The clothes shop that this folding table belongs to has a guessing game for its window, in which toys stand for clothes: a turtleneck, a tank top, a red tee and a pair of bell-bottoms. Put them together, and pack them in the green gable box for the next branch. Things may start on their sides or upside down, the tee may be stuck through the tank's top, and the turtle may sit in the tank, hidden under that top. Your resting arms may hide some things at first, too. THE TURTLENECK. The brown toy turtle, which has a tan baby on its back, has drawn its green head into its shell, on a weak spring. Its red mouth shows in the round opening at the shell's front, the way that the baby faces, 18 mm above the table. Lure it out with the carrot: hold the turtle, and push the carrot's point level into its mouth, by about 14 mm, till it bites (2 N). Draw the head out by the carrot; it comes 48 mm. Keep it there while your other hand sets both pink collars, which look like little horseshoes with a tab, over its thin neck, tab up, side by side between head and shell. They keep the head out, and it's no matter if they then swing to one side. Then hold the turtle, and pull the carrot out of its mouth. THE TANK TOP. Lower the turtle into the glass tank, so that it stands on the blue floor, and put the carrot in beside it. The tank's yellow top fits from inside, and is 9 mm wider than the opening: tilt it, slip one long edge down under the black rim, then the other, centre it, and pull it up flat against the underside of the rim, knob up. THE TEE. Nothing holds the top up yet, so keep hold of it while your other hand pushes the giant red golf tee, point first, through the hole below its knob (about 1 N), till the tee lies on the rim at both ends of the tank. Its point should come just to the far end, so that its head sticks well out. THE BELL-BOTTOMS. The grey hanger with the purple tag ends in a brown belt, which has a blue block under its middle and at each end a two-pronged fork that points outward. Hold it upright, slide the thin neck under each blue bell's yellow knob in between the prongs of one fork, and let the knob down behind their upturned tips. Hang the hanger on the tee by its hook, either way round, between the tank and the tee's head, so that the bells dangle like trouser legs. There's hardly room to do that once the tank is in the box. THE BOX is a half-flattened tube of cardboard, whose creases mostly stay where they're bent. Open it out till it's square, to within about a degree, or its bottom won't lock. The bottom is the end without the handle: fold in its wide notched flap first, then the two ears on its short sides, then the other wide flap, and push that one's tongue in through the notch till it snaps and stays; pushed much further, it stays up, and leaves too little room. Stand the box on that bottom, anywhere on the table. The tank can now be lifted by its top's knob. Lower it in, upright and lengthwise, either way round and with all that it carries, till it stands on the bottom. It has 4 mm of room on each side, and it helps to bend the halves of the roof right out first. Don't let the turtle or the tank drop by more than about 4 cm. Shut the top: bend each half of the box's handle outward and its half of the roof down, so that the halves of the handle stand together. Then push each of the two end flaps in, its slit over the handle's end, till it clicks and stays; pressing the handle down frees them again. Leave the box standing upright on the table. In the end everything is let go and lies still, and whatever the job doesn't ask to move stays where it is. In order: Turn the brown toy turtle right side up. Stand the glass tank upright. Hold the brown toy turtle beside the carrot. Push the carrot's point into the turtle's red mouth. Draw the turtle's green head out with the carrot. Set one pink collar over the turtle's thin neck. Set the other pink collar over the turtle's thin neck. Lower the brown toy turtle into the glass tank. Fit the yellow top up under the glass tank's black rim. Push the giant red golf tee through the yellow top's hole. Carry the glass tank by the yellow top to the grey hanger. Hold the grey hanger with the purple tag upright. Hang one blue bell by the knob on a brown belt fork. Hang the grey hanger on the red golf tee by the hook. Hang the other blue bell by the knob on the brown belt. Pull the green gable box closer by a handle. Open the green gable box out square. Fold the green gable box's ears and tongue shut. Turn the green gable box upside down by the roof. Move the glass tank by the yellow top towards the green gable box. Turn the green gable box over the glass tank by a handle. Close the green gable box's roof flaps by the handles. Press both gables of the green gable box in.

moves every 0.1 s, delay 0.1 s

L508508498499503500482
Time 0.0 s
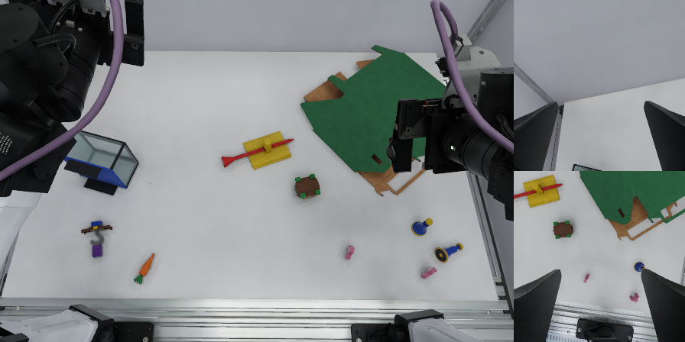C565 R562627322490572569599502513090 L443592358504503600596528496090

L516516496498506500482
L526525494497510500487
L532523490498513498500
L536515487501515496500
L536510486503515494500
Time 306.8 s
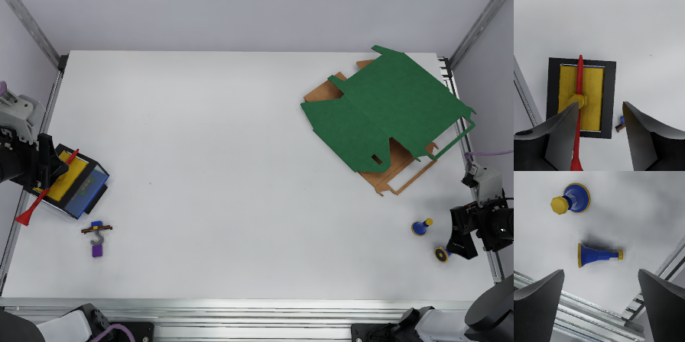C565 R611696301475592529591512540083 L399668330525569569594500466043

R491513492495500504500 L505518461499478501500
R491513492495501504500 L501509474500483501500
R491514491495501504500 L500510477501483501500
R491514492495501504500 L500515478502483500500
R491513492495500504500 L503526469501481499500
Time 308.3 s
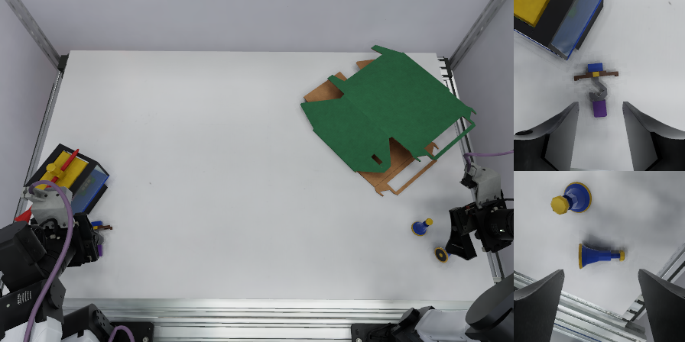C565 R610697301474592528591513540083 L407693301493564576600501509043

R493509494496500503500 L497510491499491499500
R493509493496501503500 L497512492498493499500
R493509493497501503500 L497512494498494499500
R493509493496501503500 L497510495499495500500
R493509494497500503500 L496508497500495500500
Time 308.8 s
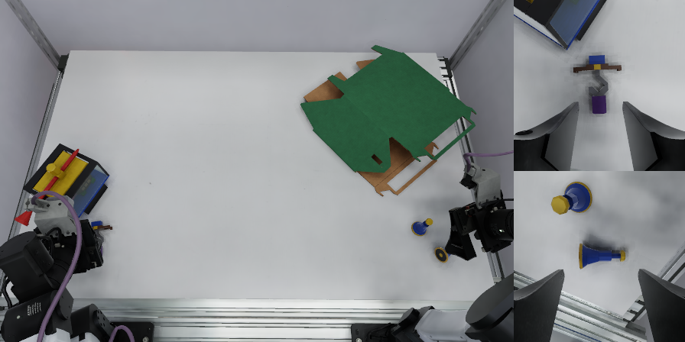C565 R610697301474592528591513540083 L407698299490565575599500513043

R494509494497500503500 L496506499501495500500
R494509494497501503500 L496502500501496501500
R494509494497500503500 L495499501501496501500
R494509494497500503500 L495496501501496501500
R494509494497500503500 L495496501501496501500
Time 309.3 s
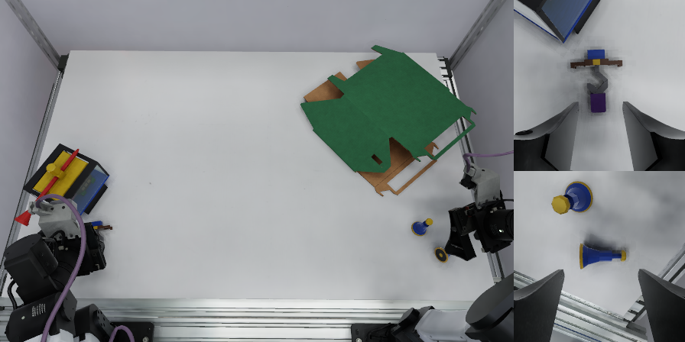C565 R610697301474592528591513540083 L407699299490565575599500513043

R494509494497500503500 L495497500501496501500
R494509494497500503500 L495497500501496500500
R494508495497500503500 L496497500501496500500
R496505497 L496497500501496500500
R498502499 L497497500501496500500
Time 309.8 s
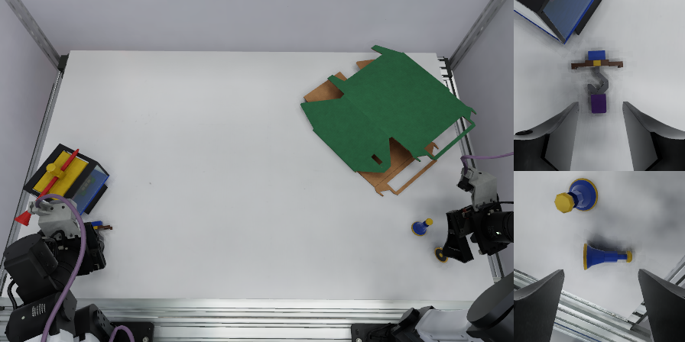C565 R609699299472592526590516539083 L407699299490565575599500513043

L496497500501496500500
L496497500501496500500
L496497500501496501500
L496497500501496501500
R500508501 L495502499499495501500
R502515502 L494508498497494500500
R502521502 L495513498496493500500
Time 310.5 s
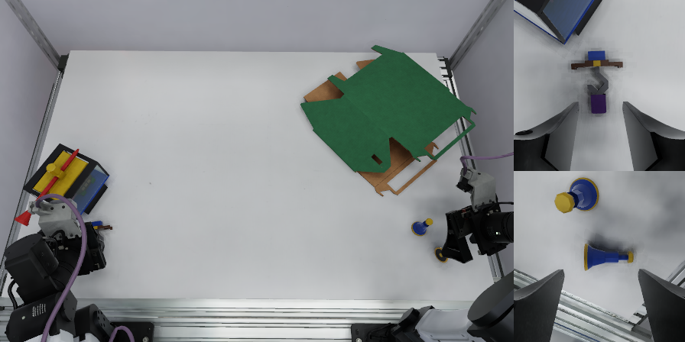C565 R609701299471592525590517539083 L407700299489565575599500514043

R503521503 L495516498496494500500
R504514504 L496511499497494501500
R505511505 L494507500500495501500
R505509505 L494505502501496501500
R503510503 L495506501501496501500
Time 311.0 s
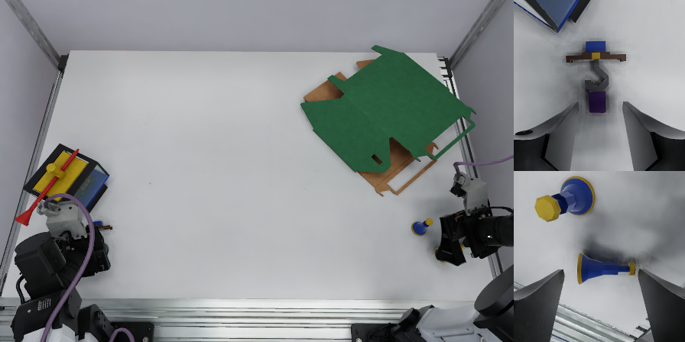C565 R609707299471592525590518539083 L408706298489569571599500515043

R502509502 L496505501501497501500
R502505502 L496504501501497501500
R502502503 L495505501501497501500
R502500503 L496506501
R501500502 L496504501
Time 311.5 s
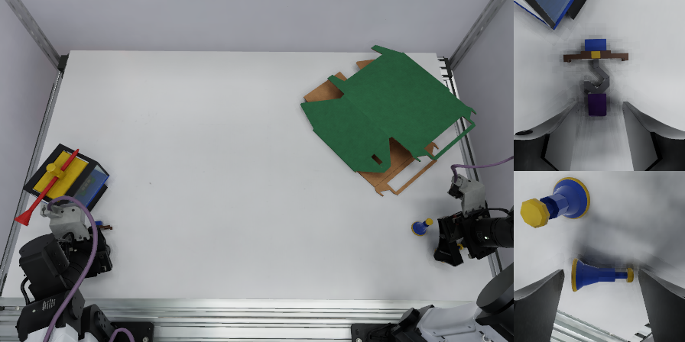C565 R609709300471592525590517539083 L408709298489569571599500515043

L496501501
L496498502
L496498501
L496499500
L496499500
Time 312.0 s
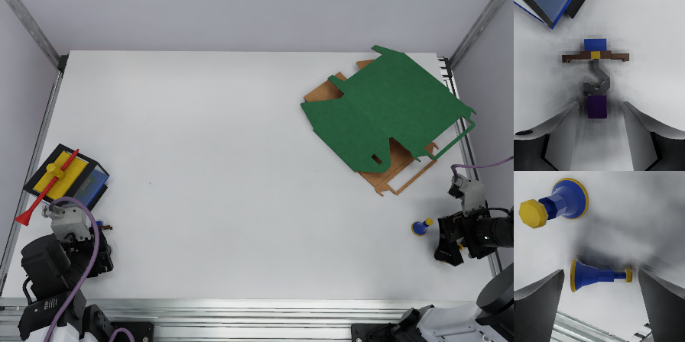C565 R609709300472592526590517539083 L408709299489569572599501515043

L496499500
L496499500
L496499499
L496499499
L496499499
L496499499
L497499499
L496499499500497500500
L497499499
L497499499
L498499500
L497499499
L498499499
L498499500
L498499500
L497499500
L497499499
L498499499
L498499500
L498499500
L497499500
L497499499
L497499500
L498499500
L498499500
L498499500
L497499499500498500460
L497499499500498500460
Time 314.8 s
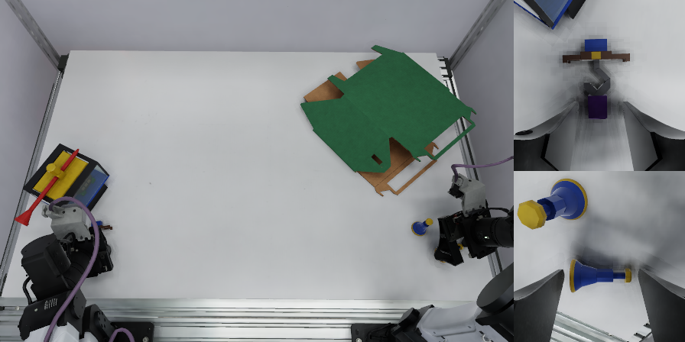C565 R610709300472592526590517539083 L407709299489569572599501515030

L498499500500498500470
L498499500500498500481
L498499500500498500481
L498499500500498500481
L498499500
L498499500
L498499500
L498499500
L497499500
L497499500
L497499499
L498499499
L498499500
L498499500
L498499500
L498499500
L498499500
R500500500500499500460 L498499499
R500500500500499500460 L498499499
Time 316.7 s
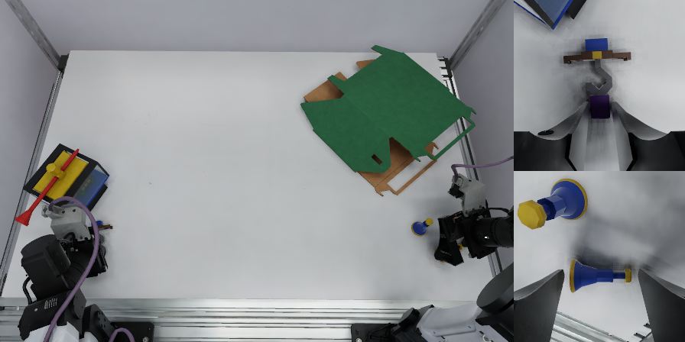C565 R609709300472592526591517539067 L407709299488569572599501515020

R501500500500499500460 L498499499
R501500500500499500460 L498499499
R501500500500499500460
R501500501500499500460
hold
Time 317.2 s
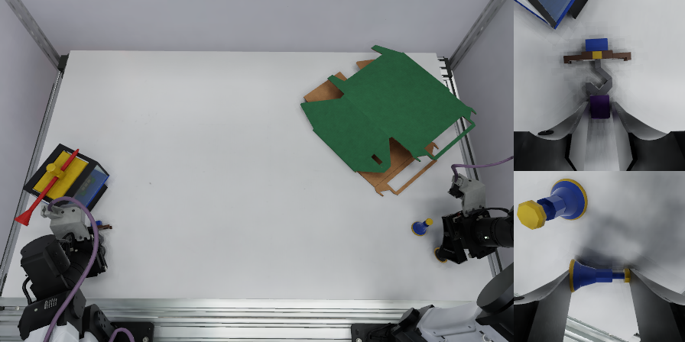C565 R609709300472592526591517539061 L407709299488569572599501516020

hold
hold
hold
hold
hold
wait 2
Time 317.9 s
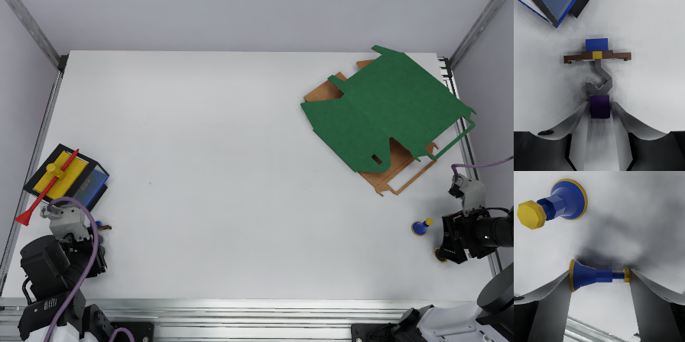C565 R610709300471592525590517539061 L407709298487569572599501517020

hold
hold
R501489501 L500488501
R500478500 L501477500
R495461503499503499490 L507467500495499498490
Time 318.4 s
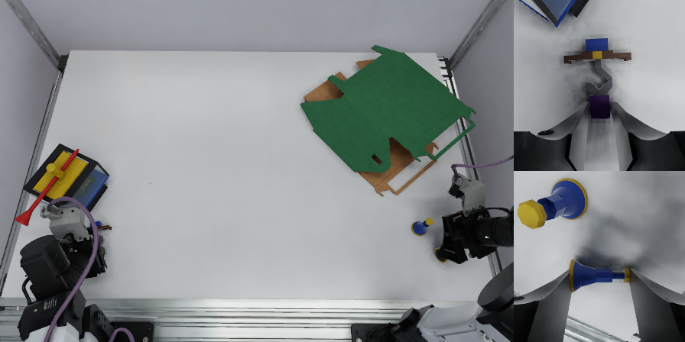C565 R610708300471592525590518540061 L407706298487569571598500517020

R489446505497506498490 L514462501492498496490
R479442507495511498490 L520473499487497494490
R472444506492514497490 L523489495483495492490
R468452502489518498490 L521500491481493492490
R476468495489517499490 L513501492486493494490
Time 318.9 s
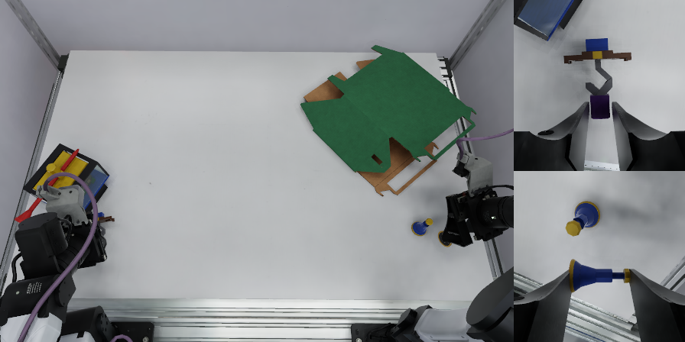C565 R604692306473593525592517536061 L414698299493579561598496517020

R475475498491522498490 L516496495486493494490
R471480503493526496490 L520493497484492493490
R474482505495523495490 L521491499487494494490
R471485510498525494490 L524493499484494492490
R472489512499530494490 L525496494481492492490
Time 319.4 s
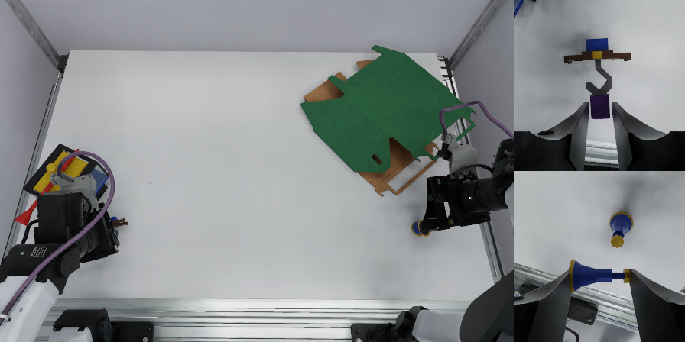C565 R591687309477595520596520518061 L421697299497590544597491524020

R480492511501527493490 L521494495485494493490
R475495514502528493490 L525493496484494492490
R475498514502531493490 L527493492482494491490
R481499512502527494490 L524493493484496492490
R477498515503528494490 L528493493482496490490
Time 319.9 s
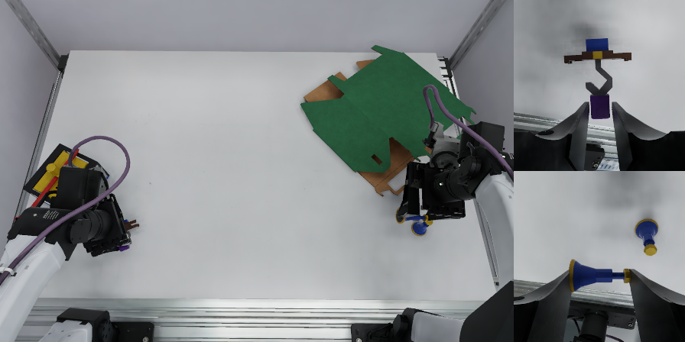C565 R578686314486597522598516494061 L429694300502597526594489533020

R477497517504531493490 L530493490480495489490
R482497515504527493490 L526494491482496491490
R477498518504528493490 L529493490481496490490
R478498521504531493490 L531492487479495489490
R485498520504528493490 L527492488482496491490
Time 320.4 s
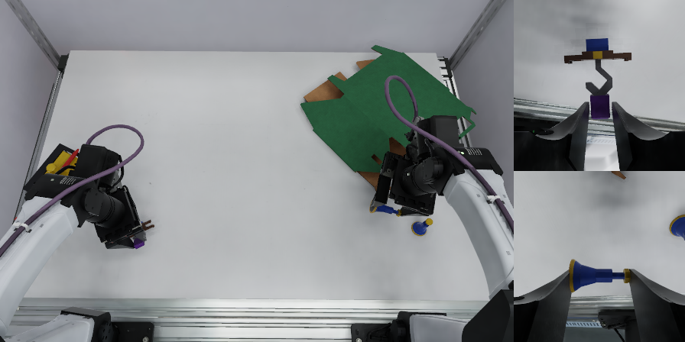C565 R565687317496598521594511468061 L438692301512599506590487542020

R480497525506528493490 L530492489480496490490
R479495530509531493490 L531490487478496489490
R483494529510527493490 L527490488481497491490
R482504528512525495490 L527491487480497490490
R485512527514526496490 L527490485480497491490
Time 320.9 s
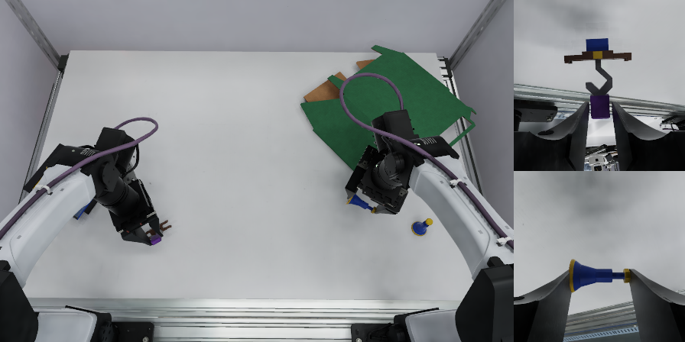C565 R555690322504598520586507450061 L446691301521597492586486549020

R485518528515526496490 L528489485479497490490
R484529524514524497490 L531488486477496489490
R486536521513523498490 L533486485475495488490
R494529520513520498490 L529486485478496490490
R499524519512515497490 L532485485476496489490
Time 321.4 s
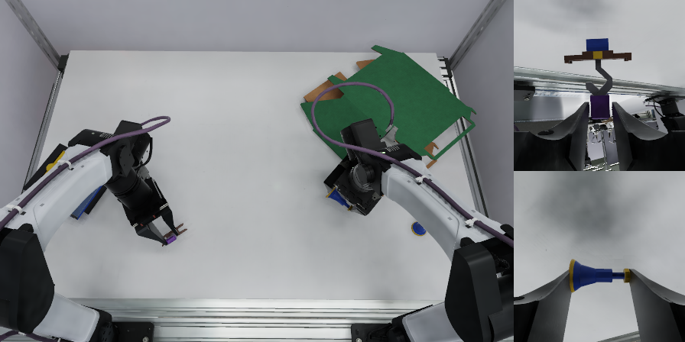C565 R547702327509596526574511434061 L455690302532591474582487556020

R503518518512511497490 L533483484475495488490
R506512515510509496490 L528484485478496490490
R507511510508507496490 L526485485478496490490
R507508509508506496490 L524485485479496491490
R507507507507505495490 L524485487480496491490
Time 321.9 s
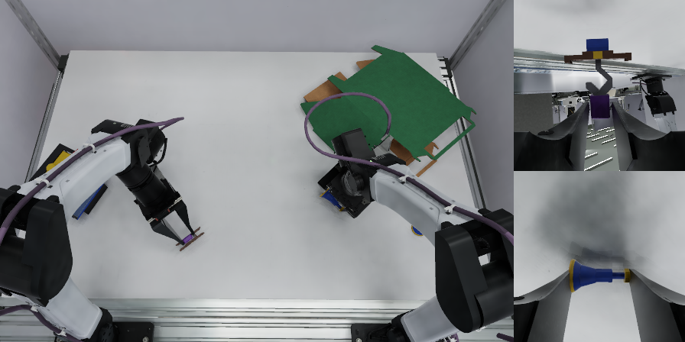C565 R546708330509595530570515430061 L463688301542581460578489561020

R508505506506505495490 L518487487483497493490
R508502506506505495490 L513490487487498495490
R508500505506505495490 L509494488490499497490
R509500503505505495490 L507497488491499498490
R509500503505505495490 L507501489491500498490
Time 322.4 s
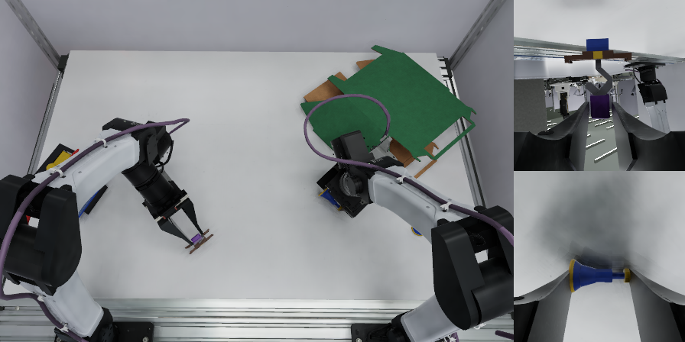C565 R546709330509595531570516430061 L467688300547576455577491564020

R509500503505505495490 L506503489491500498490
R509500503504505495490 L506505489491500498490
R509500502505505495490 L506502488492500498490
R509500503505505495490 L505500488493500497490
R509500503505505495490 L505498487492500498490
